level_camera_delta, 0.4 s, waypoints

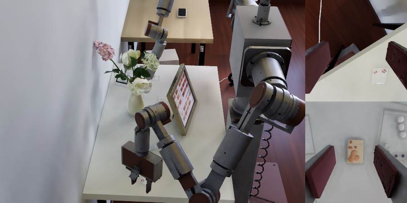R -40 1243 1868, -33 94 3, 11 0 99, 42. L -42 1168 1070, -3 100 -4, -79 0 61, 61. Camera 1289, 0 59 81, 100 0 0

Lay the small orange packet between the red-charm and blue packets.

R493528504500501500498 L500500500500500500499
